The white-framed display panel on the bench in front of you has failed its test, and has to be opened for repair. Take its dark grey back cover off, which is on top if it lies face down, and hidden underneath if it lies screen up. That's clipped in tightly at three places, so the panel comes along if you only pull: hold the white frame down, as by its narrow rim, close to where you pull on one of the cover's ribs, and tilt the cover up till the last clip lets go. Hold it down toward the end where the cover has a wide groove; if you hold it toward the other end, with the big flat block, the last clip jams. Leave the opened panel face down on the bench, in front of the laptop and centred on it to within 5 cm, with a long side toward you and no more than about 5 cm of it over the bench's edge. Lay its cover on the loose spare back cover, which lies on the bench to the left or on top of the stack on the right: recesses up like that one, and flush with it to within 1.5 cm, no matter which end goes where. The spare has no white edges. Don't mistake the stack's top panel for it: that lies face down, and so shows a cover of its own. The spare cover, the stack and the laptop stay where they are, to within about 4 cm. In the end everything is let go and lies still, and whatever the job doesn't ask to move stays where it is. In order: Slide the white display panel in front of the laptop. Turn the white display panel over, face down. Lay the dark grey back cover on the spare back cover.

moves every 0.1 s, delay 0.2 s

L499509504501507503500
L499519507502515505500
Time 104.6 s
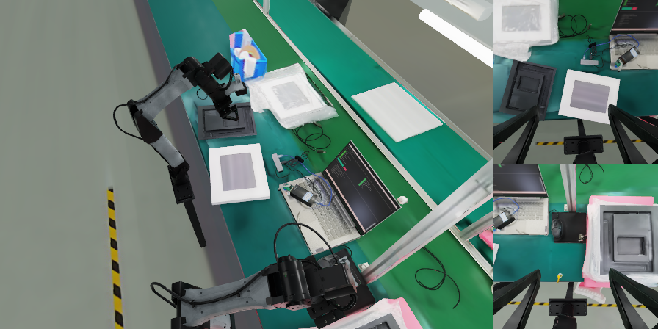C553 R544693295544588517535501406098 L484692460547587516532500405098

L499526510503521507500
L501527511504526507500
L502526511504528506500
L503526510505529505500
L503526510505529505500
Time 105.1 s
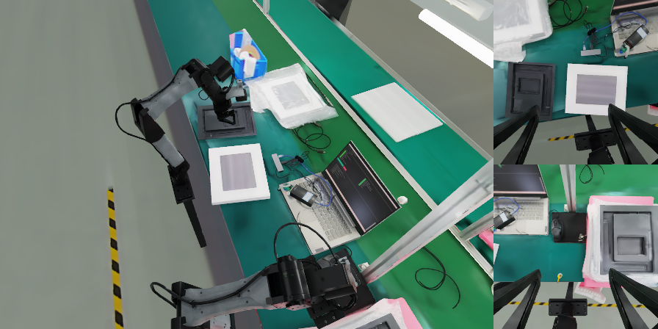C553 R544693295544588517535501406098 L482701464540591510512505401098

L502526510504529506500
L502527511504529506500
L502527511504529505500
L501527511504529505500
L501527511504528505500
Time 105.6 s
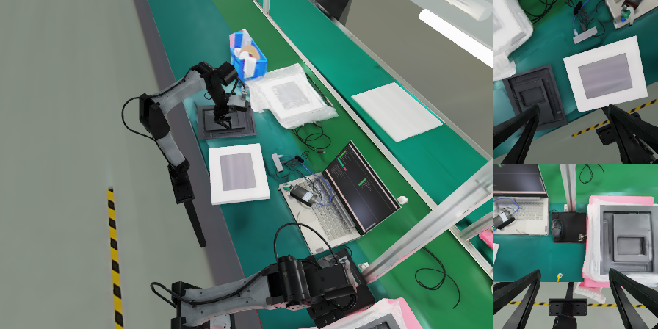C553 R544693295544588517535501406098 L482713468532595502479509403098

L501527512504528506500
L500528512504528506500
L498529514504527507500
L497529515505527507500
L497529515505527507500
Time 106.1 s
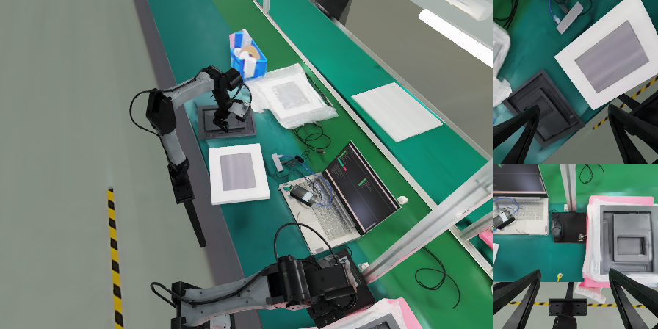C553 R544693295544588517535501406098 L482724472523597496447509416098

L496529515505527508500
L495529515505527508500
L495530516505527508500
L495531515505526508500
L495529513504523508500
